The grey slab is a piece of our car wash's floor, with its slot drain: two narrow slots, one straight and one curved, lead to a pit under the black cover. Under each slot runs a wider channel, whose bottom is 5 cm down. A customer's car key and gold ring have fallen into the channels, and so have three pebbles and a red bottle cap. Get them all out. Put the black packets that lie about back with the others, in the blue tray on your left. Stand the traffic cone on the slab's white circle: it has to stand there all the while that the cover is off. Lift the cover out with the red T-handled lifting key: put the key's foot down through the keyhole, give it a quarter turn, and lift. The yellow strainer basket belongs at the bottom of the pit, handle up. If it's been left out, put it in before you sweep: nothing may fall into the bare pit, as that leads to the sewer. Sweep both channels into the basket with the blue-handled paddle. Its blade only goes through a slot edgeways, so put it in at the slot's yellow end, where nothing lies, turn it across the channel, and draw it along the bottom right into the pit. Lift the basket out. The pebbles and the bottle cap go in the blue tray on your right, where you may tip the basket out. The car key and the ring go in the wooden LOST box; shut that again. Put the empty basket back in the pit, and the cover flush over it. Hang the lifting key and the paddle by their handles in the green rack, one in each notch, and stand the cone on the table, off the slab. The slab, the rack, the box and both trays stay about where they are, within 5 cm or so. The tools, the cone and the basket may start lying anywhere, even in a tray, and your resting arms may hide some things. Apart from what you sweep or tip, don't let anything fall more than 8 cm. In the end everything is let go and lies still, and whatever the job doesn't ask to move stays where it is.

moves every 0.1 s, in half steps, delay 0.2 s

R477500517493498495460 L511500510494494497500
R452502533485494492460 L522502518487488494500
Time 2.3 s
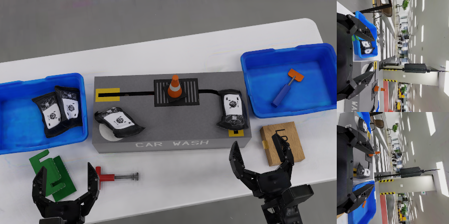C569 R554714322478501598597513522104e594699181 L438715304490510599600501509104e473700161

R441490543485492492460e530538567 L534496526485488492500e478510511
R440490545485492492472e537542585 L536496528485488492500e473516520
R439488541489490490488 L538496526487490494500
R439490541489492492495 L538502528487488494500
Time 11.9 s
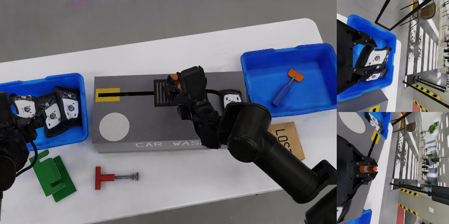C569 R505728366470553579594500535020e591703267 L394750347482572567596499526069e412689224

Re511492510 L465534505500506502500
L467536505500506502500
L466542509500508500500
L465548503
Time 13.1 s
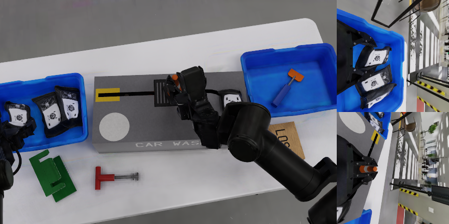C569 R505728366470553579594500535020e592702268 L380772348488572568598499518069e416689234

L501512504
L501512504
L503508505
L503500505502502500517
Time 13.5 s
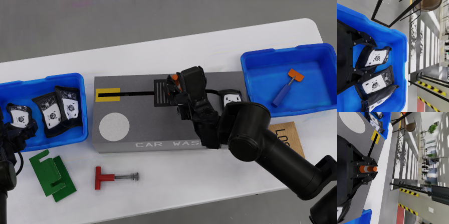C569 R505728366470553579594500535020e593701269 L380776348488573568598499518069e417690235

L504500503500502500517
L502500502500502500514
L502500502500502500506
L503498505
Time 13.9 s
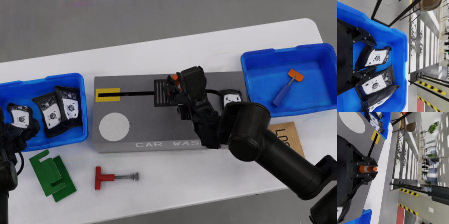C569 R505728366470553579594500535020e593701269 L380777348489572568598499517085e418690236

L502498502
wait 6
R496468497
R491438495
R464442484502492502500
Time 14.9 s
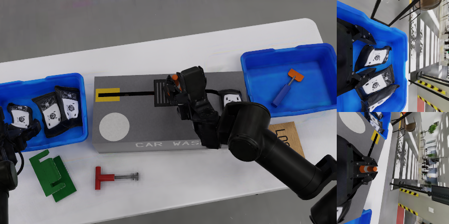C569 R506728365471554579594499535020e593700270 L380776349489572568599499517086e418690236

R442470471502488502500
R433492459500486500500
R452494470502490500500
R458494473502492500500
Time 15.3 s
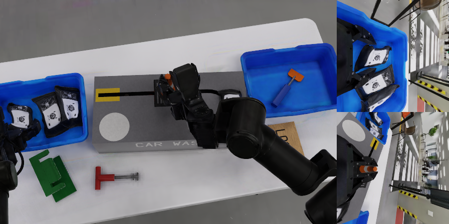C569 R496721360466554577591500541020e589700272 L380776349489572568599499517086e418690236

R444496467500490502500
R430498459500486502500
R456500473502490500500e490492513
R456500473500490500500e492490515
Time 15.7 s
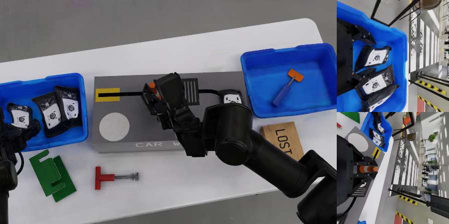C569 R486720354460553575588500547020e585700272 L380776349489572568599499517086e418690236

R448500470500488498500
R433498459500486500500
R454498471502490500500
R454500473502492500500
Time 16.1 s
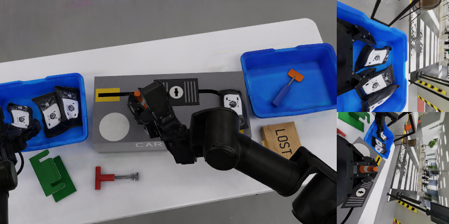C569 R478721348455553572585500553020e582699274 L380776349489572568599499517086e418690236

R446500469500490500500e479488515
R441498462500488502500e479484517
R457498475502490500500
R467510481500492500500
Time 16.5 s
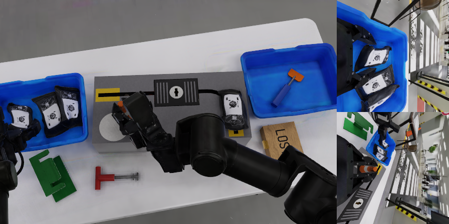C569 R466721341450553568581500559020e577698275 L380776349489572568599499517086e418690236

R476516486
R483518489
R483514489500496500500e500490510
R487514490e504488515
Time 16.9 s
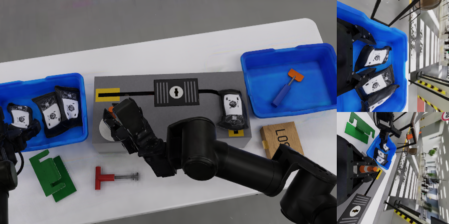C569 R462723339448553567579500562020e575697276 L380776349489572568599499517086e418690236

R494506499
R496506499
R498508500
R498512500
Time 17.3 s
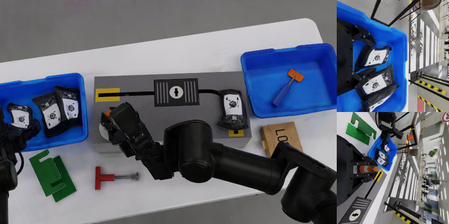C569 R460726337447553566578500563020e575696277 L380776349489572568599499517086e418690236

R498514498e507492509
R498510498500500500529e507492509
R500502500502500500529
R500500500500500500523
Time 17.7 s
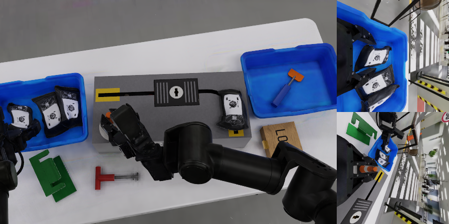C569 R460728337447553566578500563025e576696278 L380776349489572568599499517086e418690236

R500502498500500500509
hold
hold
hold
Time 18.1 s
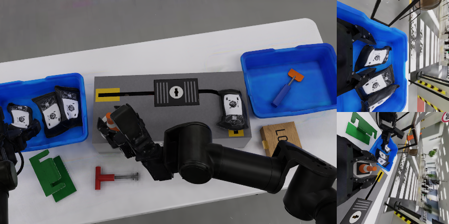C569 R460728337447553566578500563048e576695278 L380776349489572568599499517086e417689236

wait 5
R515472482 L503466496
R530444466 L503430492
R547446473 L520424499502502502517
R561464485502502502500 L542442503502504500517
R572478491 L558452505500506498513
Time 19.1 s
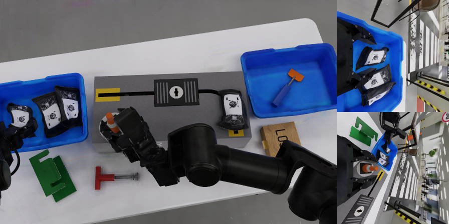C569 R464722333447553566578500563048e580695278 L380768348488572568599500517088e414688232

R542484492 L532468501500502500505
R544490501502502500500 L538470506502504500500
R561494499500504500500 L550472502
R577496502500506500500 L563462510500506500500
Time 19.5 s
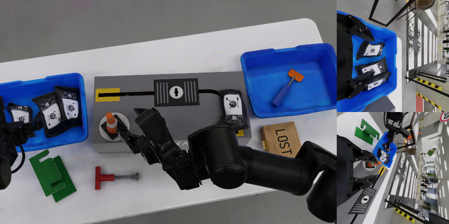C569 R476717331447552567579500562048e592695277 L390758348490572569599500514104e411687227

R548492501 L543474507
R549494499500502500500 L543474507
R561492499500504502500 L554468506500504498500
R574494504 L569462511502508498500
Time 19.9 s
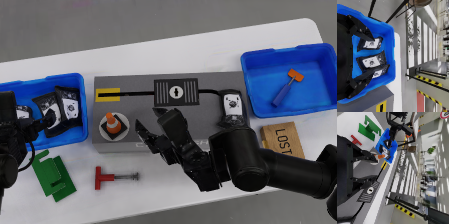C569 R488717331449552569580500559048e603694274 L399752349491572568599501513104e411687226

R549496499502502500500 L543474507e512514504
R550494502502504500500 L547474507e515516506
R561494497 L556470507500504498500
R575494502500504500500 L567462510500506498500
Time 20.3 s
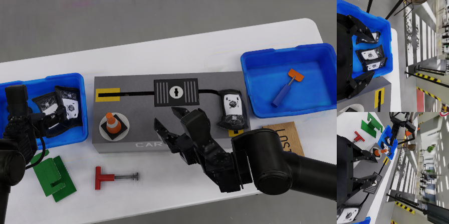C569 R499716332451551571582499557048e613691270 L408747351493572569600501509104e412688227

R550494502 L543470509
R549494499502504502500e539486472 L545470509502504498500
R561494499e552478464 L553466508500506500500
R575496500500504500500 L565460512500506498500
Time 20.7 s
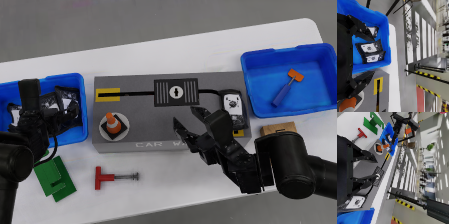C569 R512715332453551572583499555048e624686266 L418741352495572569600500507104e415690229

R552494502 L545468509
R549496499500504500500 L545470507502504498500
R561494499 L553466508502506500500
R575494502502504500500 L567460512502506500500
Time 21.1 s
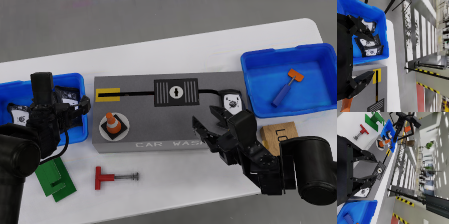C569 R524714332454550574585500553048e634680259 L428735353497572569600500504104e417691233

R552496502 L545472509e521508523
R549500498500504498500 L549472508500504498500
R561494499 L556470505500504498500
R573494499500504500500 L569464509502506498500
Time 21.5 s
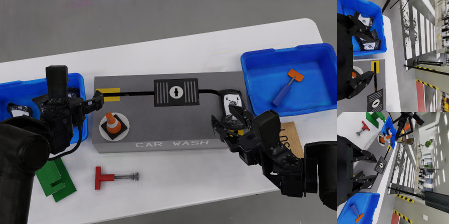C569 R536713332456549575586500551048e643669253 L438729355499572569600501501104e421692237

R553498500 L546476505
R551502498500504500500 L550478504502506498500e504492515
R563496500 L561480501e503492517
R575500498500504498500 L571482499500506500500
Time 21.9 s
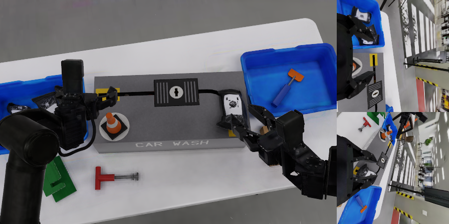C569 R548711332458548577587500548048e649655248 L449724356501572569600500498104e426694242

R553504498 L555488500500506500500
R553506498 L553492498500506500500
R565498500500504500500 L563494496500506500500e512498514
R581500502500506498500 L580494492500508498500e514498516
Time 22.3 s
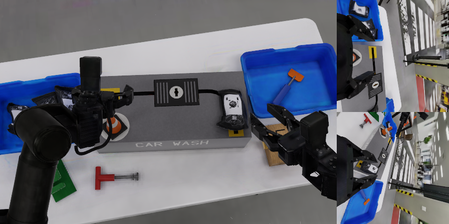C569 R560710332458547578588500547048e651637245 L461721356503572569600501496104e429693246

R553504498e492444499 L552496494
R557504501498504498500e490448500 L554500492500504500500
R565498500500504500500 L564504490500504500500
R581500500500506498500 L579508488500508498500
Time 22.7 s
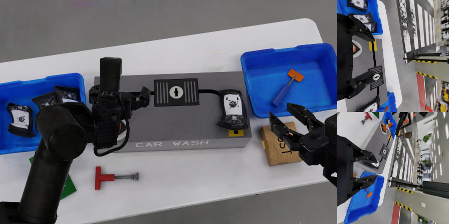C569 R572709332461547579589500545048e650625244 L472721355505572569600500492104e431694248

R555504500 L552508490e509502505
R542500503 L551512488500504500500e510502504
R540494502500504500500 L559514487500506502500
R548496503 L575516483500508500500
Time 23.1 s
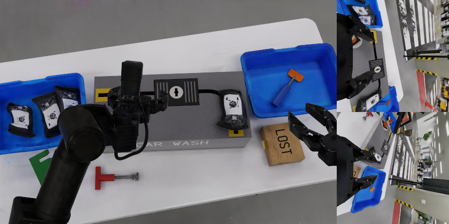C569 R583709332462547580590500543048e648617242 L483722353508572569599500489104e436696249

R530498503 L551512488
R515500504 L551514486
R504498503 L561516485500504500500
R502498502 L578522480498508498500
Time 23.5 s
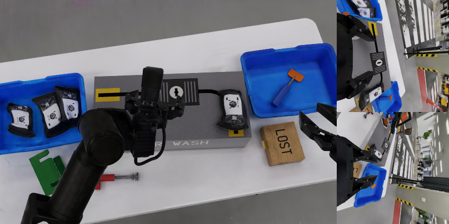C569 R589708332464547580591500541048e647614241 L494724351509572569599500486104e441698250

L549514487
R502498502 L549514487498504500500e509498507
L557518487500504502500e513498510
L572520481500506502500
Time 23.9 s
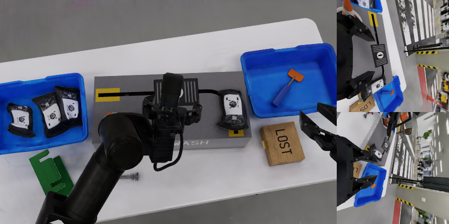C569 R590708332464547580591500541048e647614241 L506727348512572569599499483104e446700250

L549514487
L549514487500504498500
L557518487500504500500e517498509
L576522478498508500500e524496514
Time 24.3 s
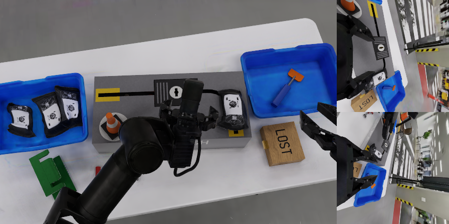C569 R590708332464547581591500541048e648614241 L517730346513571569598500481104e450700252

L549514487
L546512489
L552514490500504500500
L559516483498506500500e518492515
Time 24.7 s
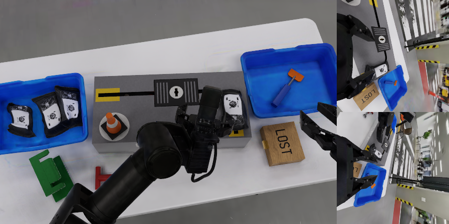C569 R590708332464547581591500541048e648614241 L529733343515572568598500478104e455700254

L545514487e509488518
L527506494
L525506494500504500500
L523506495
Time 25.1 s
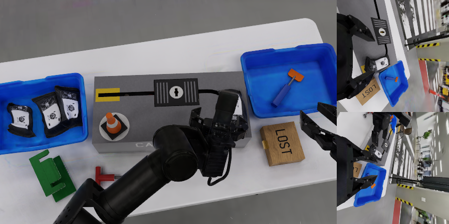C569 R590708332464547581591500541048e648614241 L538736341517572567597500476104e458699256

L521506493
L519504495e496486515
L517506495e493482519
L510506498
